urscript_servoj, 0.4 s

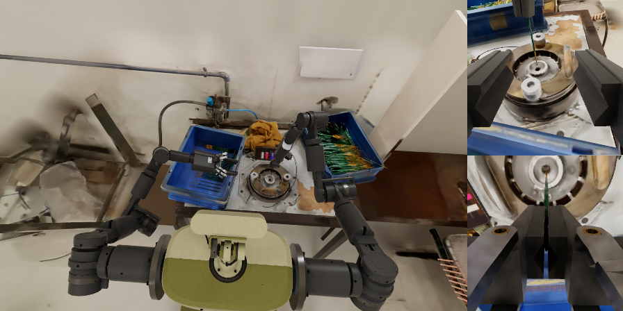R joints -28 94 82 -61 18 118 124, 538 -168 207, 5 20 -98, -96 29 1, 2. L joints -120 -92 116 -92 -65 74 54, 493 8 225, 8 -92 -37, -99 -5 -9, 47. Camera -147 -17 1252, 57 3 -82, 6 -100 1
servoj([-0.4812, 1.6456, 1.4266, -1.0696, 0.3188, 2.0554, 2.1689]) # right
rq_move(248) # right
servoj([-2.0871, -1.6049, 2.0174, -1.6038, -1.1343, 1.2841, 0.9381]) # left
rq_move(100) # left

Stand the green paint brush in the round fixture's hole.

servoj([-0.5479, 1.6374, 1.4122, -1.0853, 0.3192, 2.0019, 2.1627]) # right
rq_move(255) # right
rq_move(96) # left
